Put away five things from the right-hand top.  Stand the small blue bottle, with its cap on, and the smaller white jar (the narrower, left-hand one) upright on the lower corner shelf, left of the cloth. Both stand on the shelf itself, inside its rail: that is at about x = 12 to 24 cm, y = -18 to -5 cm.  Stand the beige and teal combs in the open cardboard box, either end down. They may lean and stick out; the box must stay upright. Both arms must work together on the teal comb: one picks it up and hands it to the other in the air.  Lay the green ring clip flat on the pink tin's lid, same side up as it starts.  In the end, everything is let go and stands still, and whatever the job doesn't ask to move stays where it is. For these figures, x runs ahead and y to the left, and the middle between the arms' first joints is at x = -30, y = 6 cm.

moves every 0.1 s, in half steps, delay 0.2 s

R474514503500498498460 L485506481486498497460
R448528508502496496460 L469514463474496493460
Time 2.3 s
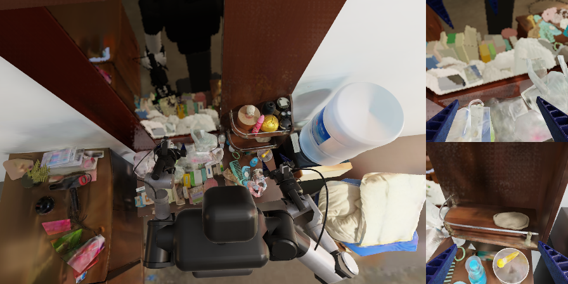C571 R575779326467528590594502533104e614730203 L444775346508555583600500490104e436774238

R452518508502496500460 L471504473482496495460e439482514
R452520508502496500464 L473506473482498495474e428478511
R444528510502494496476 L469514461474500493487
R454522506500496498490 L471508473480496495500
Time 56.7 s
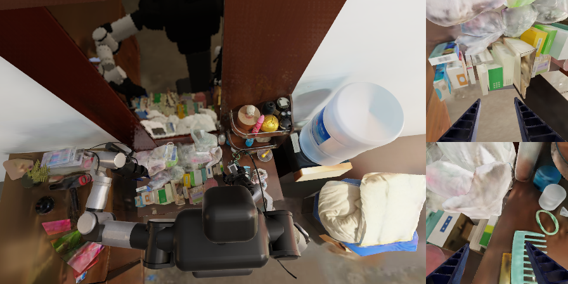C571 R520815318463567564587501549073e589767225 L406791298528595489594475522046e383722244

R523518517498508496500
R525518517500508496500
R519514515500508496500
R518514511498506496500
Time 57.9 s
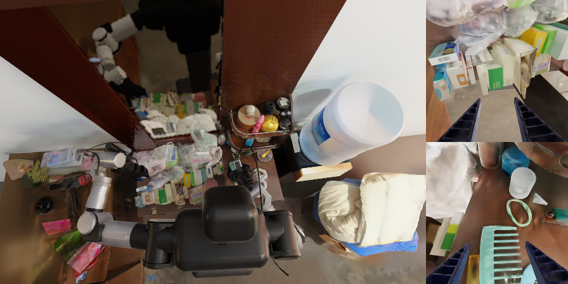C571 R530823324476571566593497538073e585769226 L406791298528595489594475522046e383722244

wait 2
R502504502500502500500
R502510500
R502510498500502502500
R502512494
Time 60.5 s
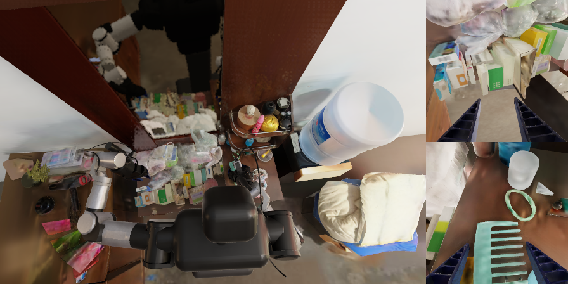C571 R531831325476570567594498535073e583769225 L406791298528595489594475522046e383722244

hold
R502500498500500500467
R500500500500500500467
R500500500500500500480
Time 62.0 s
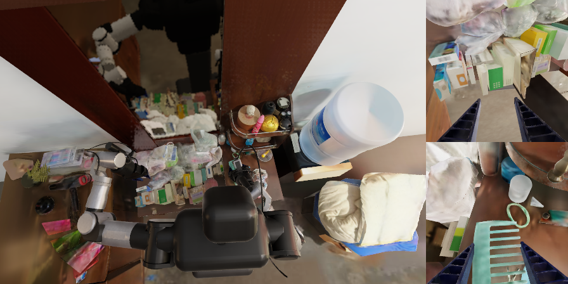C571 R529817323476570567594499535060e583769226 L406791298528595489594475522046e383722244

R500494492486502496490 L516492501500500496500
R501492484470504491490 L532482501500498494500
R494482490468506491490 L538478501500498494500
R496482490468506491490 L538478501500498494500e494468500
R494484488468506493490 L538478501502498492500e492462500
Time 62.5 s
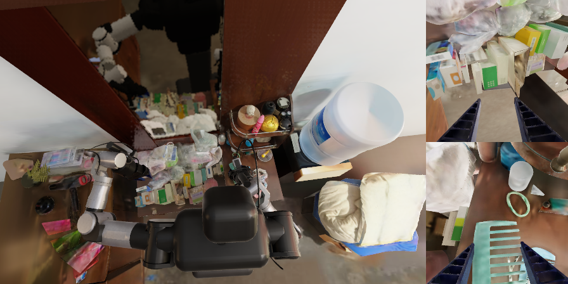C571 R530817319483582554595499532060e580771235 L411789298531594489593472523046e383721244

R497486486468508491490e483494595 L534482499500498494500
R495488486466510491490e486488598 L536484499500498494500
R496488490468510491490 L538480501500500494500
R486488490470518495490 L538478501500498494500e498480504
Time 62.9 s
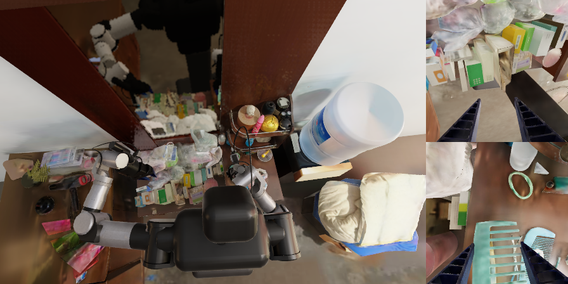C571 R530815315489593535596501527060e576771251 L417785298536593491591467525046e382717244

R500488492472518489490e539416631 L538478501500498494500e498478502
R486488494476522493490e501442588 L536482501500498494500
R482490495480528495490 L538482501502498492500
R476492493484530499490 L538480501502498492500
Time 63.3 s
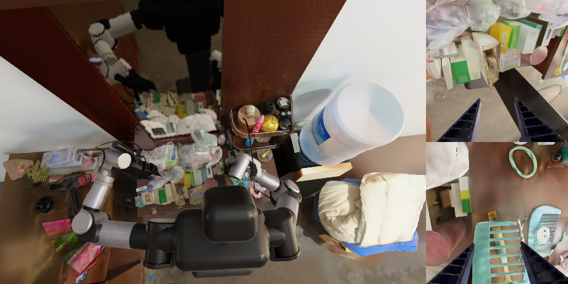C571 R527813312496599514599502513060e582759276 L425781298540591491589463526046e382715245

R472494493488532502490 L538478501500498494500
R470494493490534502490e485486521 L538478501500498494500
R470494495492534502490e485486519 L540478501502500492500
R470494497494534502490 L540480501502498492500
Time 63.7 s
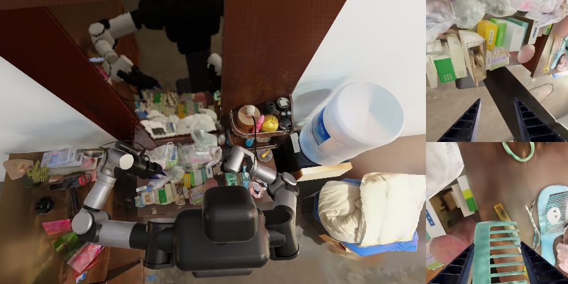C571 R522811310498600503599502489060e578755283 L432776299544589493587459528046e382715245

R468496495494534504490 L540478503500498494500
R466494495494536504490 L540478501500498494500
R470496495492536502490e493484518 L538480499502498492500
R468496495492534502490e497478522 L538480501502498492500
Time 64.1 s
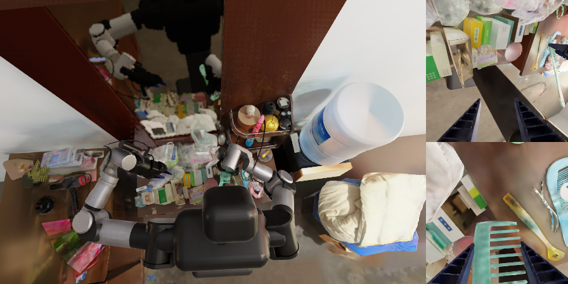C571 R516810309497600499593503463060e574754285 L440772299549587494584455529046e382715246

R474496499496534502490 L538480501500498494500
R468496495494534502490 L540478501500500494500
R466494493494536504490e490492510 L540480499500500492500
R468494495494536504490e497484514 L538480501500498492500
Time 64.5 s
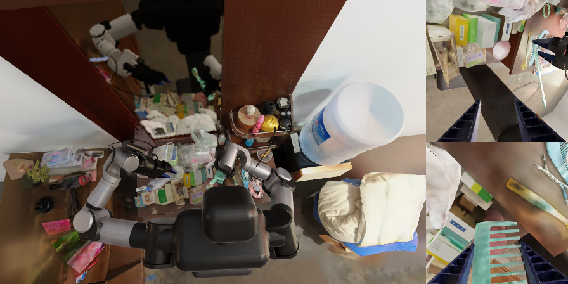C571 R510810308495600495580501440060e572752288 L448768299553585495582451530046e382716248

R474494497494534502490 L538480501500498492500
R472496495494532502490 L536480501502498494500
R474496495494526502490 L532484499500498494500
R480498495494520502490e503480516 L526486499
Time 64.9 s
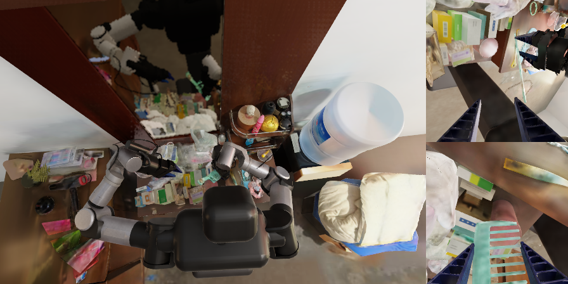C571 R503808307491599492561499421060e570751289 L455764300557582497579447531046e383717250

R490500498498512502490e515470523 L514492499
R496500504500510498490 L512494498502500498500
R490498498498510500490 L514494501
R488496498498510502490e504482512 L512494500500500498500
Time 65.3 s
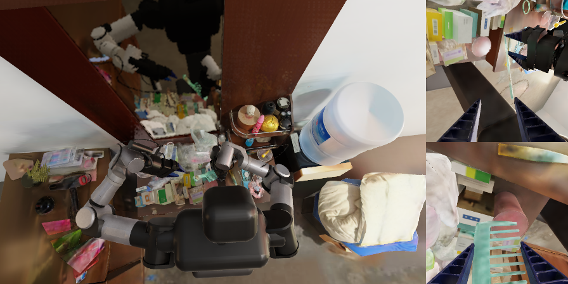C571 R500808306489599491550497413060e570748291 L459762300559581497577445532046e384717251

R490498500498510502490e507478516 L512494500
R494498502500508500490 L512494498500498496500
R490498498498510500490 L514494499
R492498498500508500490 L510496500
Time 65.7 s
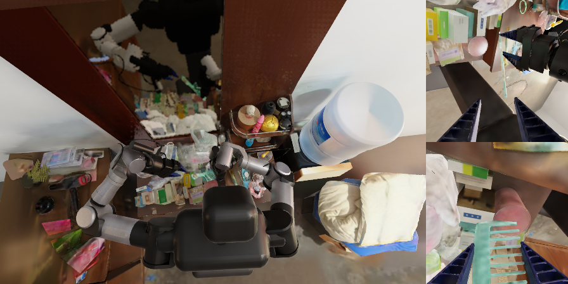C571 R498808306487599490543496410060e571746293 L462760300560580498576444532046e384717252

R494498500e502486510 L506496500
Re504486510
hold
hold
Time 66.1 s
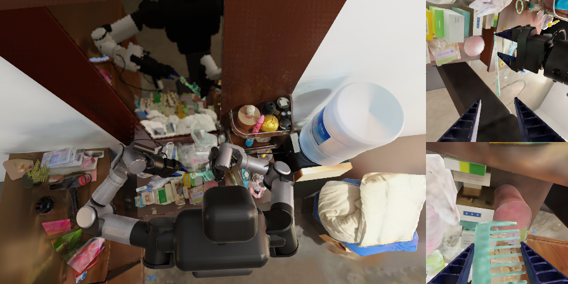C571 R497807306487599490539496408060e571745294 L463760300561579498576443532046e384718252

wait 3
L512514498
L524528499
L526534497
L524532497
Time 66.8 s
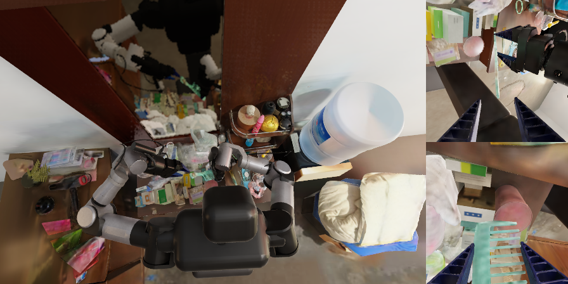C571 R497807306487599490539496408059e571744294 L466762300561579499575443532046e384719253

L514518497
L512516498
L514518501
L514518499
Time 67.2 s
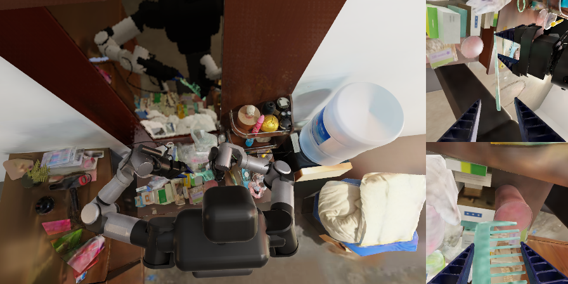C571 R497807306487599490539496408059e571744294 L469767300561579499575443532046e385722254

L508510498
L506510500
L508510500
L508510500
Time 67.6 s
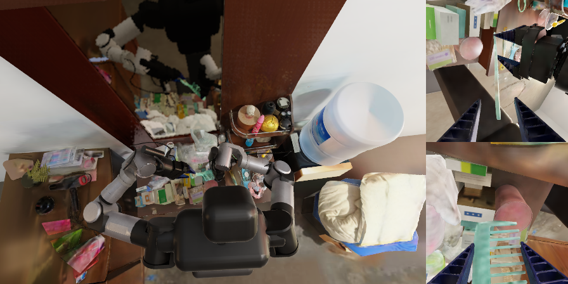C571 R497807306487599490539496408059e571744294 L471769299561579498575443532046e386724255

L508510500
L508512500
L508510498
L504506498
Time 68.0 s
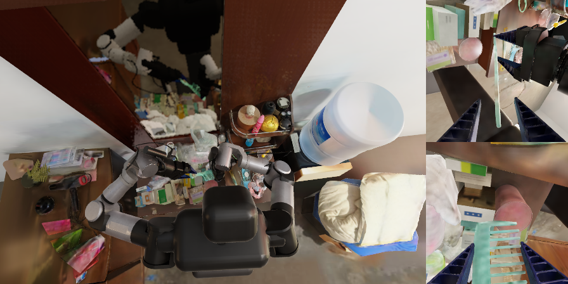C571 R497807306487599490539496408059e571744294 L473771299561579498575443532046e387725255

L502502500500500500460
L500502500500500500460
L500502500500500500469
L500502500500500500489
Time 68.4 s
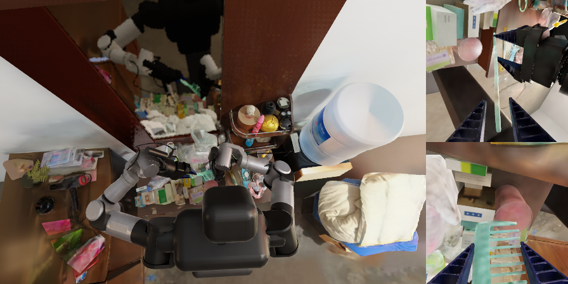C571 R497807306487599490539496408059e571744294 L473772299561579498575443532022e387726255

hold
hold
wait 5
R500500500500500500519
R500500500500500500519
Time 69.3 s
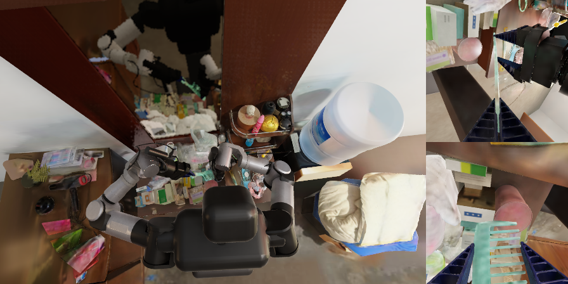C571 R497807306487599490539496408059e571744294 L474772299561579498575443532005e387726255

R500500500500500500515
hold
hold
hold
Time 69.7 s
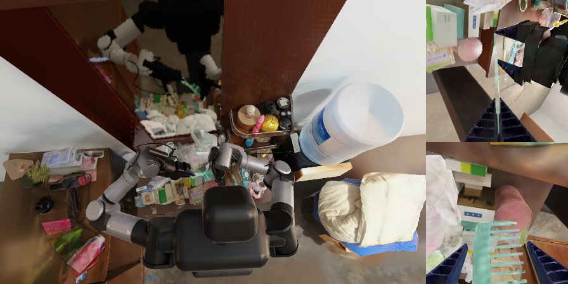C571 R497807306487599490539496408077e571744294 L473773299561579498575443532004e387726255

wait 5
R508472504502494500478
R514442508506490498478
R512452510508492498488
R512484506512484498500e513464518 L480496495500502506497
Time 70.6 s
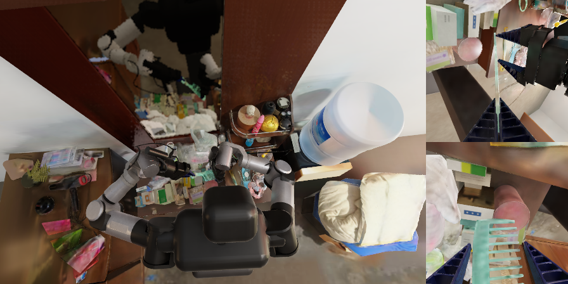C571 R498802306488599491542497409057e572742296 L474773299561579498575443532004e387726255

R520502507516474495500e517462517 L460492491498504512497
R522506509520470493500 L442488488497506518497
R518508507520470495500 L432486486497508522497
R514506503512482496500 L456490490499506516497
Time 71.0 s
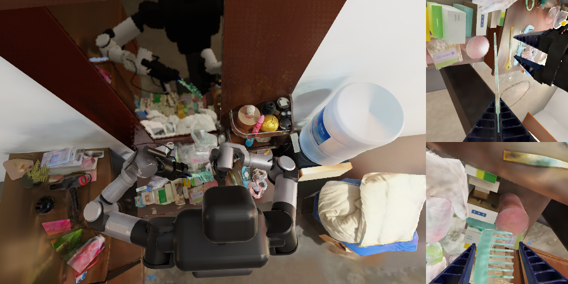C571 R501800308491600501556506417057e574736298 L466771297555584495580449531004e386722255

R514504503512482496500 L456492490499504516497
R516506507518474495500e514476506 L439494484497506520497
R512506502512482496500e510476508 L458494490497506514497
R514504504512482496500 L458498490497506516497
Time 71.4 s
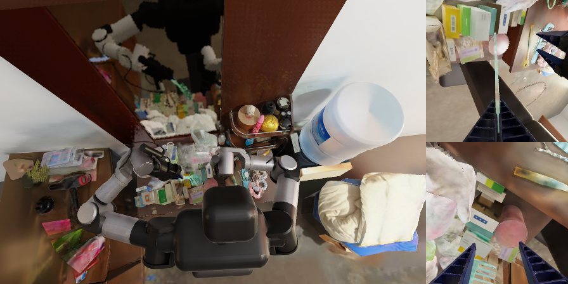C571 R504801309493599509567512426057e576734299 L457770295545589492587459529004e384716254

R518506509516474495500 L443502484497508522497
R520508507520470495500 L435510484497508524497
R520508505520470495500 L441516484495508524497
R522510503520470495500 L449522484495506520497
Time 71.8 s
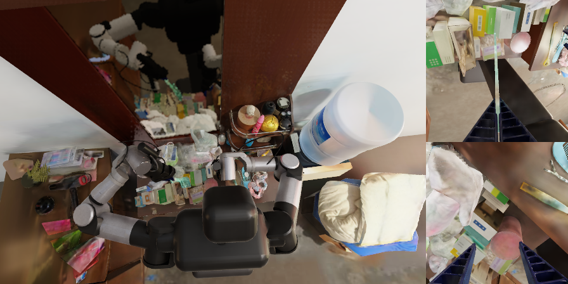C571 R507802311493598519578517440057e579731299 L446769292532594489593472525004e384711253

R522512507520470493500 L454524488497506518497e496474494
R524514507520470493500 L472534491498504512497e498482496
R522514507520472495500 L492540496
R526516507520472493500 L500546496
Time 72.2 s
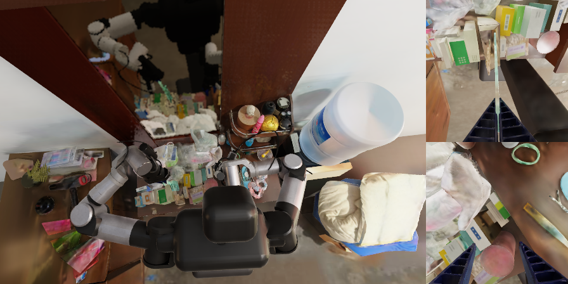C571 R511804313491594533590522462057e583730298 L436774290518597485596485522004e383708253

R526516507522474493500 L502548496
R528518511522474493500 L504550496
R528520511522474493500 L502552496
R531522515524476491500 L502556496
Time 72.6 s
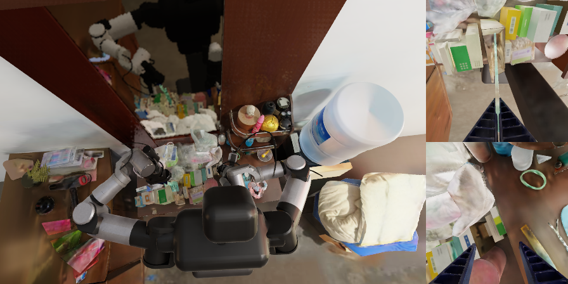C571 R515806317487587547596522484057e588730296 L436783290517597485597486521004e383711253

R533526515524478491500 L500560496
R535530519524480491500 L500562496
R537532523526480491500 L500560496
R541536529528482491500e535526461 L502552496
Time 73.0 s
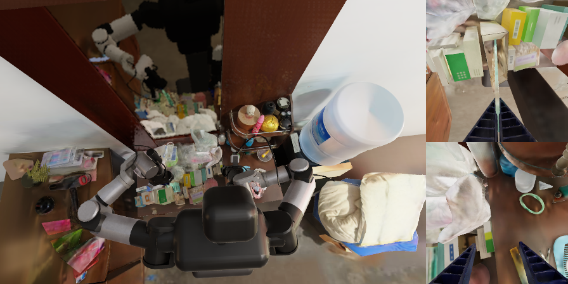C571 R521810321482578561598518505057e594731292 L436794290517597485597486521004e384717253

R545540530528486491500e534532457 L500546496
R543538528526488493500 L500536498
R535532523522490493500 L500526498
R531528519518492495500 L500520498
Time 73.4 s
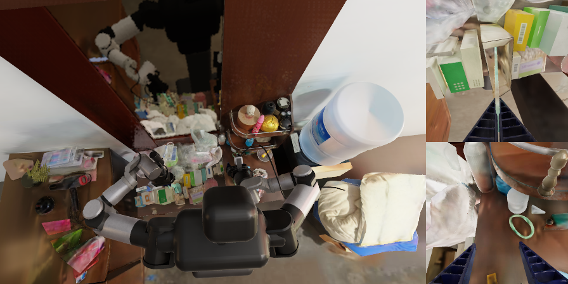C571 R527815329477563574597511521057e600735286 L436804289517597485597486521004e385723253

R518518509508496496500 L498512498
R518516507506498496500e511516476 L500508498
R514512510510496498500e513518474 L500508500
R520516509508496496500 L500510498
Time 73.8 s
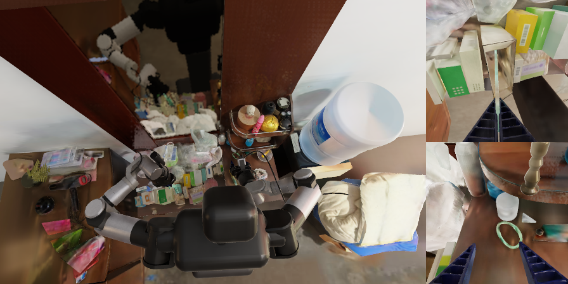C571 R531819332474555579596505528057e602738282 L437807289517597485597486521004e386725253

R514512508508496496500 L498508498
R512510506506498498500 L500508498
R510512502504498498500 L500508500
R508510504506498498500 L500506498
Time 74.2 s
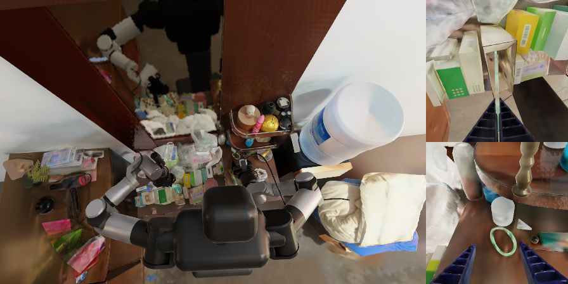C571 R534821335473550582595502531057e603740278 L437809289517597485597486521004e386725253

R508510504506496498500e507512482 L498506498
R506508502e507510482 L498506498
R508504500 L498504498
hold
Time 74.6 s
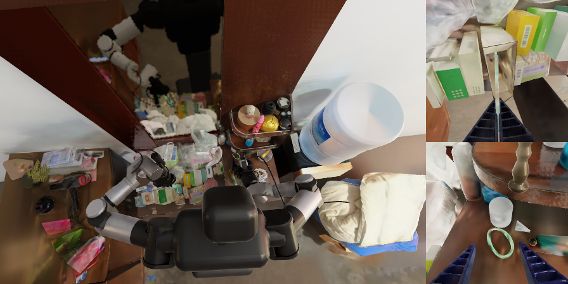C571 R535823336471547583594500533057e604742277 L436810289517597485597486521004e386726253

hold
hold
hold
L500502500500500500540
L500500500500500500540
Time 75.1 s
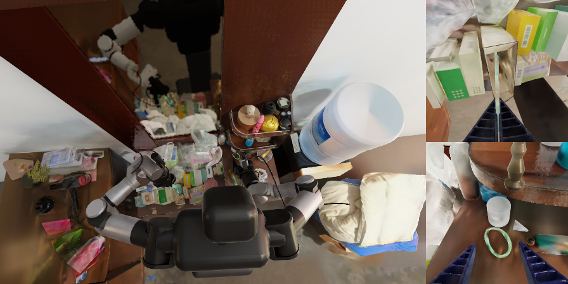C571 R536823336471547583594500533057e604742276 L436810289517597485597486521004e386726253

L500500500500500500531
L500500500500500500511
hold
hold
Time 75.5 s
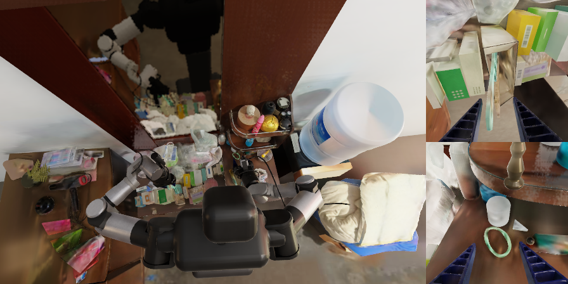C571 R536823336471547583594499533057e604742276 L436810289517597485597486521044e386726253

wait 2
L496472504
L492446508
L481426517
L475422515
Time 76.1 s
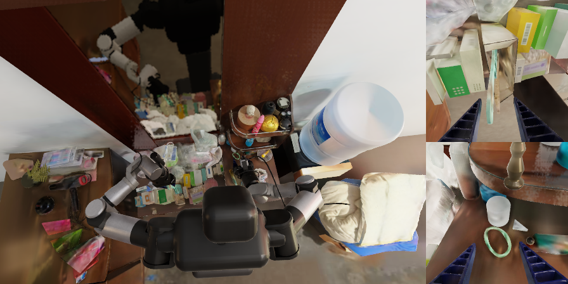C571 R536823336471547583594499533057e604742276 L436805289517597484597486521044e385722253

L463414517
L453410516
L468446513
L490482508
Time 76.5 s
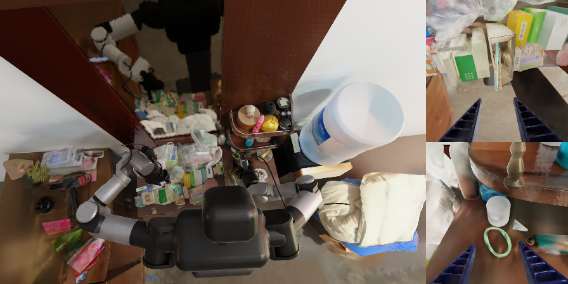C571 R536823336471547583594499533057e604742276 L430790291518597484597486521044e383714252

hold
hold
R498504504500494500493
R498508508500488500493
R502508512500488500500
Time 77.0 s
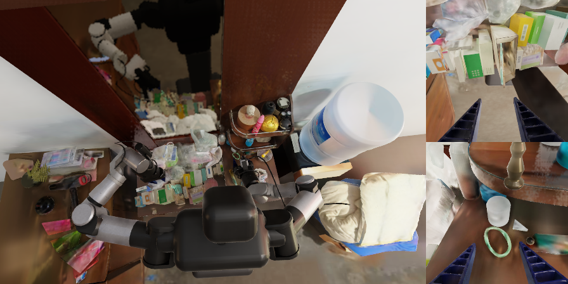C571 R535823336470547583594500534055e604742276 L427786293517597485597486521044e383710251

R500508512500488500500
R498508510500486500500
R500508510500488500500
R502508512502488498500
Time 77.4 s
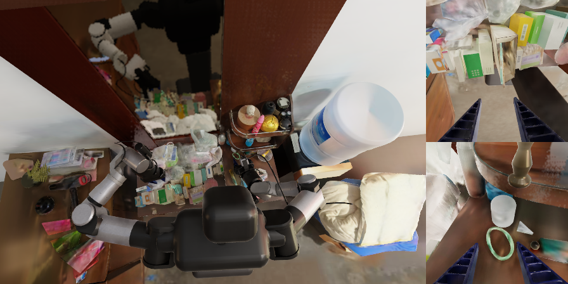C571 R535825337462547580591500543050e606740276 L427786293517597485597486521044e383710251

R500508512502486498500
R500508512500488500500
R500508510500490500500e504500494
R500510510500492500500e502504494
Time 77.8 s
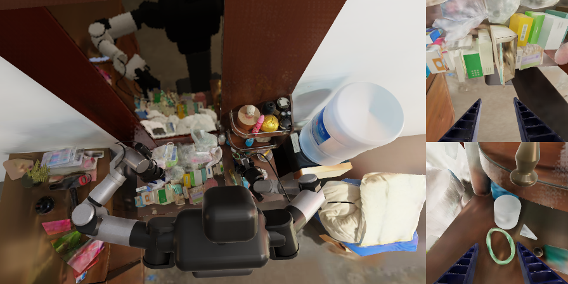C571 R534826339455547576586500551050e606738277 L427785293517597485597486521044e383710251

R504510508500496500500
R500510506
R496512504
R496512502
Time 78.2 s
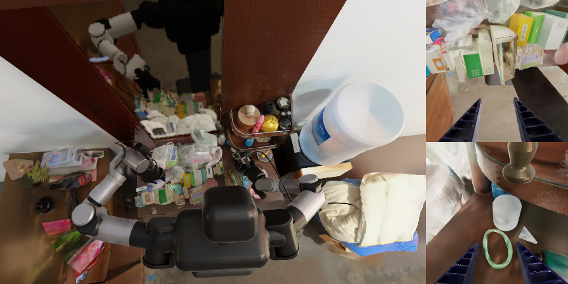C571 R534828341451547574583499555050e606739276 L427785293517597485597486521044e383710251

R498510502
R498510500
R498508500
R498508500
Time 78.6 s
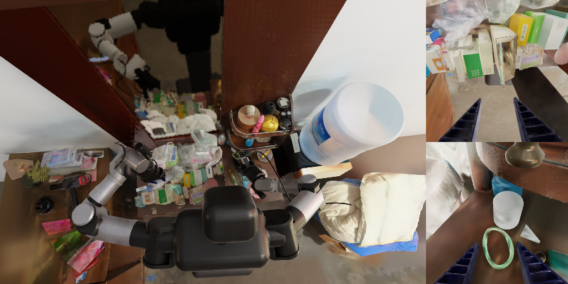C571 R534830341451547574583499556050e605740276 L427785293517597485597486521044e383710251

R498504502
hold
hold
hold
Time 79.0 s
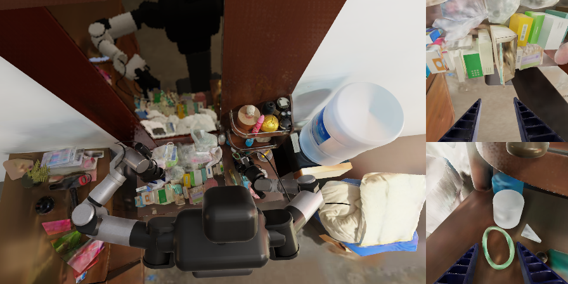C571 R534831341451547574583499556050e605741276 L427785293517597485597486521044e383710251

hold
R500500500
hold
R500498500
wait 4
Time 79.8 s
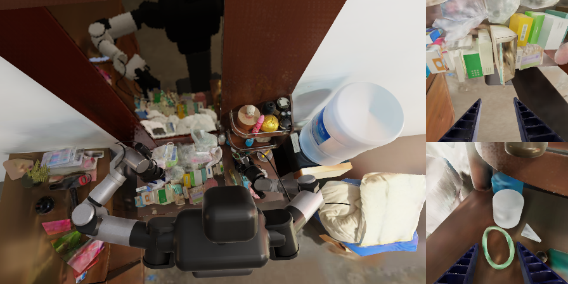C571 R534831341451547574583500555050e605741276 L427785293517597485597486521044e383710251

R498498504
R498498504502500500477
R498498502502500500477
R498498500500500500488
R498500500500500500488
R498500500500500500488
